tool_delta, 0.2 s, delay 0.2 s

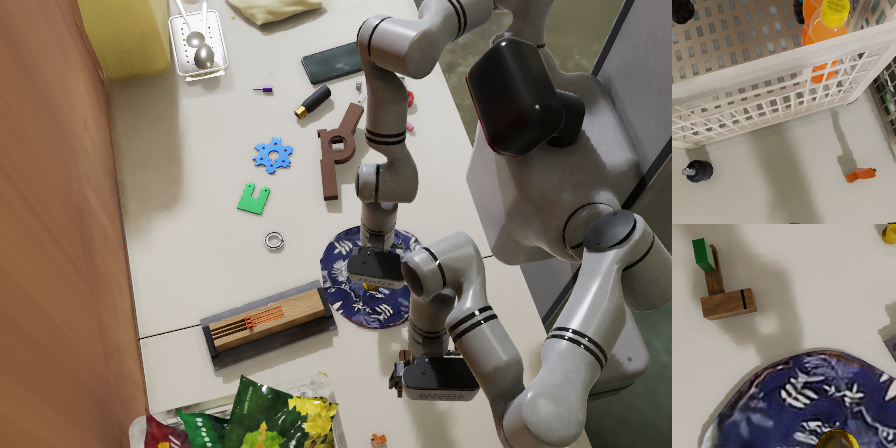R 69 1307 568, 0 100 0, -99 0 16, 20. L 133 1155 305, 4 98 -20, -100 5 4, 64. Camera 1385, 0 89 45, 100 0 0

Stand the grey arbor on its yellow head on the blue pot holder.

R499500512500500500480 L500500500500500500500
